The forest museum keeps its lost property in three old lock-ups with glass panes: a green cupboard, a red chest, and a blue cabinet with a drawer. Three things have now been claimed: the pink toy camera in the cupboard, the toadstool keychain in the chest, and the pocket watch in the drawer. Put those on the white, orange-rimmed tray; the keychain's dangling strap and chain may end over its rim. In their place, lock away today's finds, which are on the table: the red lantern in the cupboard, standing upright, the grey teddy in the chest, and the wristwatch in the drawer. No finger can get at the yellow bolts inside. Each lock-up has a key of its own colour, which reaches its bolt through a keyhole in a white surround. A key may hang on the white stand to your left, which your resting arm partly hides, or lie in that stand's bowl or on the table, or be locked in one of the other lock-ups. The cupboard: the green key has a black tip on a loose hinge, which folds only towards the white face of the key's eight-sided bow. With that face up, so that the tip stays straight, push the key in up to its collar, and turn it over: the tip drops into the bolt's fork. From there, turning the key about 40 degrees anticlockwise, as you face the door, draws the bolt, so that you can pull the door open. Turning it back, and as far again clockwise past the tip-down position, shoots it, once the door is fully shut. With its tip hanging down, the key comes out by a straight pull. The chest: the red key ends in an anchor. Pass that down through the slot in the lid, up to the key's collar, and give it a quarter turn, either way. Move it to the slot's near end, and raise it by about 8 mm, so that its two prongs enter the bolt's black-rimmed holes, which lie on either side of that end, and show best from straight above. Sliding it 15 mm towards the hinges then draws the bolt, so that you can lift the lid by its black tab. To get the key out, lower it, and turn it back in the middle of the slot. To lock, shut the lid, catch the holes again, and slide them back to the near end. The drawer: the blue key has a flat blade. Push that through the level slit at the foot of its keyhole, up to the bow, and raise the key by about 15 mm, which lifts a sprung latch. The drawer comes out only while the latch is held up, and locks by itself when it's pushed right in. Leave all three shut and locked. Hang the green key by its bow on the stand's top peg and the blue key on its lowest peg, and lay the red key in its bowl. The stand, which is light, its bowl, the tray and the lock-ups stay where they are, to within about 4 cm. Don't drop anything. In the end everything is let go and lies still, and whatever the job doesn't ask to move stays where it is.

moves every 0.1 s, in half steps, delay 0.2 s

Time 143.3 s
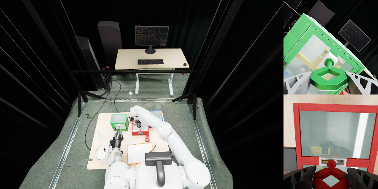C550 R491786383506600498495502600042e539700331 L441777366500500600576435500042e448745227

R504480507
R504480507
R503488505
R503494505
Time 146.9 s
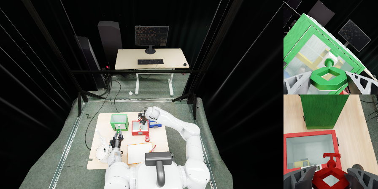C550 R493770390453585523515482597042e588710332 L441777366500500600576435500042e448745227

R498494464514512531490 L499498502499502546490
R497494466514514531490 L499500502500500552490
R500496465514514529490 L499500502501500552490
R498496462514512529490 L499500502501500552490
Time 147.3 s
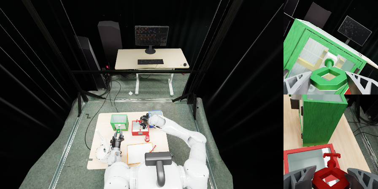C550 R492767384439569539529474592042e599723320 L441778366500501600588453500042e446745227

R500498465514512529490 L498500501500500552490
R499498466514514529490 L506500495499486527490
R499498466514514529490 L513498489501472504490
R500498465515512527490 L519498485501468498490
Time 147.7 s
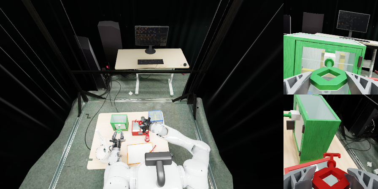C550 R491764379430548553544470585042e605732308 L441778366498500600599489502042e446745228

R502498465515512527490 L519498485501468498490
R499500466513512527490 L518498487501472498490
R498504470508510521490 L515498490501476498490
R497504476508508517490 L512498493501480498490
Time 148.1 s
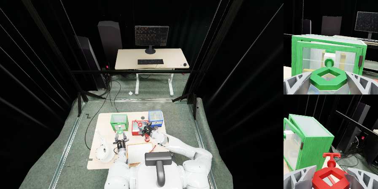C550 R491761374428524565558470576042e607738297 L444778363476500597597490523042e458747226

R499504487504504509490 L507498496501488498490
R499506487502502507490 L507500498501492498490
R501498490505504510490 L507500498500490500490
R499502487504506509490 L507500496501488498490
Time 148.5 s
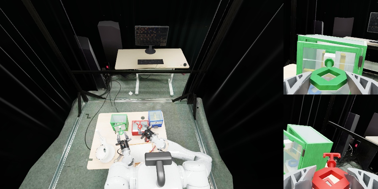C550 R490761370429513569565473571042e607741292 L446778362465500594593490535042e467748226

R497500489504506509490 L507500496501488498490
R497498489505504510490 L507500496500488500490
R499502489504504507490 L507500498500490500490
R500504494 L502500499501496498515
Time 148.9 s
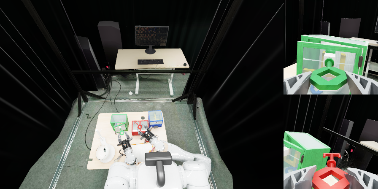C550 R490760368431505572569475567042e606743289 L448778361458500591590490542042e472749227

R499502496 L501500498501500498515
L500500500500500500513
L500498500
hold
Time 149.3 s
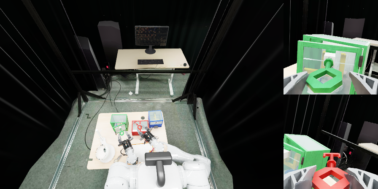C550 R490760367432502573571475566042e605744288 L448778361455501589589489545056e474749228

hold
hold
hold
hold
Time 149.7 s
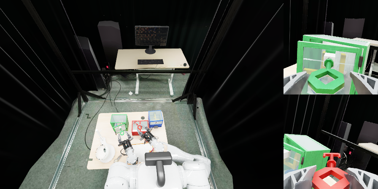C550 R490760367432502573571476566042e605744288 L448777361455500589589489545056e474749228

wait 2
L493470504494504500500
L483438510489508501500
L463432519483516501492
L453452524475520501492
L447454524474520505489
L449456527474522503493
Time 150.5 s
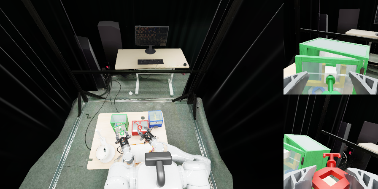C550 R490760367432502573571476566042e605744288 L444770364463513592592494538051e468748226

L449456527474522503490
L449458527474520505493
L453462524474520505491
L458464523474522503494
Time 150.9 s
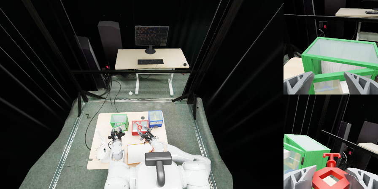C550 R490760367432502573571476566042e605744288 L434764369480537591598503520037e452748231

L463472520472522502491
L465478519472520504493
L472486517472520502490
L477492514472520502493
